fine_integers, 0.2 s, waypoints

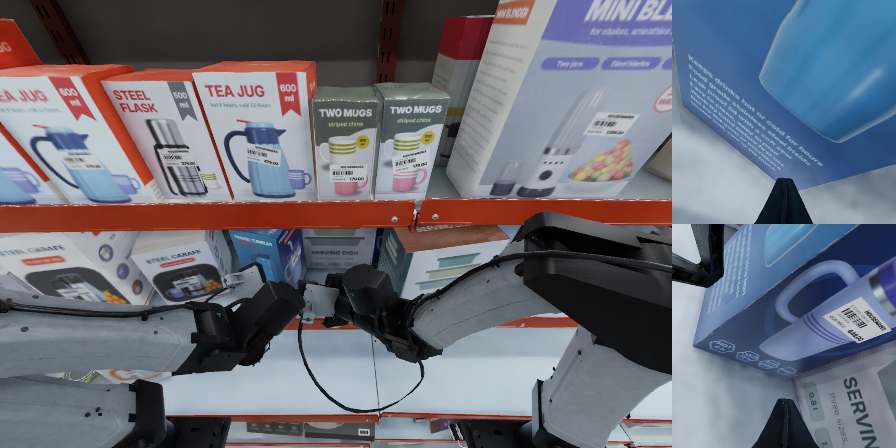R 258 63 419, 64 68 -36, 65 -21 73, 0. L 243 157 400, 82 4 -57, 29 -89 36, 0. Camera -76 12 883, 77 1 -64, 1 -100 -1
25843,6336,41890,16670,19377,17419,0,24323,15730,39956,25450,6505,13503,0

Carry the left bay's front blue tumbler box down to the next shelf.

26403,5665,41849,17798,18781,17673,0,24234,16172,40010,25523,5856,13416,0
